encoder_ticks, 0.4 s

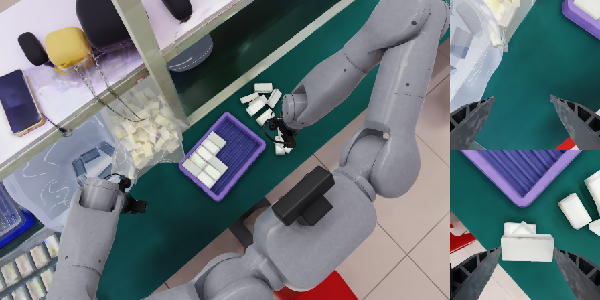R joints 38 -47 -85 -134 100 28 -15, 209 -234 96, -1 0 -100, 81 -59 -1, 68. L joints -33 -29 64 -103 -66 49 -26, 348 333 132, 0 0 -100, -77 -63 0, 81. Camera 120 124 1089, 18 -15 -97, -64 -77 0
2477,1513,1075,526,3184,2362,1875,68,1676,1722,2779,871,1295,2600,1750,81

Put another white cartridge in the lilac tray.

2539,1500,1100,500,3228,2394,1885,58,1676,1722,2779,871,1295,2600,1750,82
